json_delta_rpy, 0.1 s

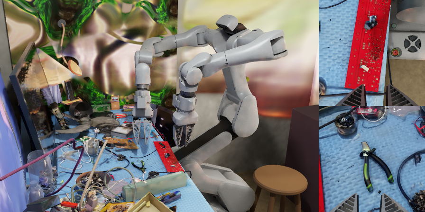R 526 178 88, 16 42 -90, 94 -35 1, 28. L 395 338 132, 1 -17 -98, -100 -4 0, 27. Camera 965 1626 817, -32 -88 -34, -94 34 0

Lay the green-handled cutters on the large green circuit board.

{"right": {"position": {"x": 0.8, "y": 4.7, "z": -1.3}, "rotation": {"roll": -0.1, "pitch": 0.0, "yaw": 0.6}, "grip": 0.24}, "left": {"position": {"x": 1.3, "y": 1.0, "z": 1.2}, "rotation": {"roll": 0.3, "pitch": -0.1, "yaw": -0.1}, "grip": 0.23}}
